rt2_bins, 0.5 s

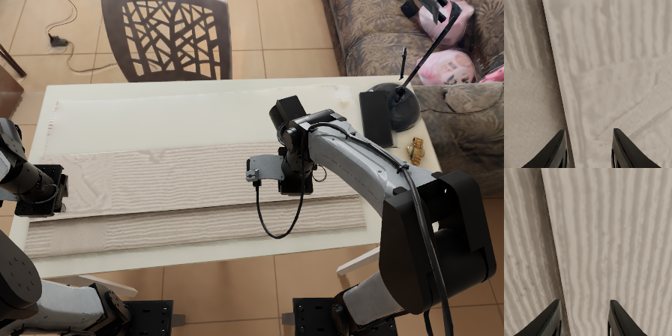R 280 -123 61, 4 2 -100, 100 1 4, 31. L 237 374 60, 4 3 -100, 100 2 4, 31. Camera 3 -2 728, 43 -5 -90, -2 -100 5

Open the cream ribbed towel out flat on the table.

0 128 130 126 126 129 132 176 128 129 126 128 130 132 175
